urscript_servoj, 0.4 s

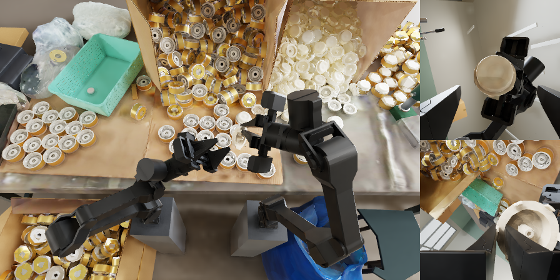R joints 25 53 94 -79 -20 121, 142 -77 399, 52 63 -57, -81 15 -57, 6. L joints -52 34 12 54 19 -98, 110 -20 354, 25 -84 49, -18 46 87, 78. Camera -196 4 940, 48 1 -88, 4 -100 1
servoj([0.4443, 0.9171, 1.6364, -1.3751, -0.3499, 2.1099]) # right
rq_move(238) # right
servoj([-0.8998, 0.5978, 0.2109, 0.9340, 0.3359, -1.7182]) # left
rq_move(24) # left

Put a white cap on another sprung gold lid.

servoj([0.4440, 0.9171, 1.6379, -1.3756, -0.3506, 2.1099]) # right
rq_move(249) # right
servoj([-0.9643, 0.7665, 0.2778, 1.0644, 0.2703, -1.6900]) # left
rq_move(26) # left
